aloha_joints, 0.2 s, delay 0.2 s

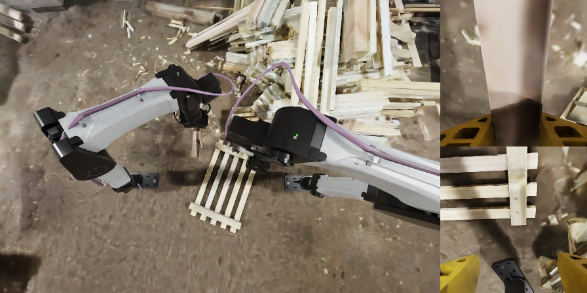R joints 68 102 98 -93 0 -2, 113 -128 179, -4 -10 -99, 94 -35 0, 61. L joints -51 119 105 -80 0 -50, 243 103 106, -4 5 -100, -2 -100 -5, 29. Camera 72 1 606, 16 1 -99, 1 -100 -1
[-0.886, 2.073, 1.830, -1.393, 0.002, -0.865, 0.31, 1.180, 1.778, 1.717, -1.619, 0.008, -0.033, 0.65]

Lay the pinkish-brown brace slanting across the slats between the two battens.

[-1.073, 2.044, 1.848, -1.456, 0.001, -0.776, 0.16, 1.177, 1.479, 1.475, -1.606, -0.003, -0.036, 0.66]
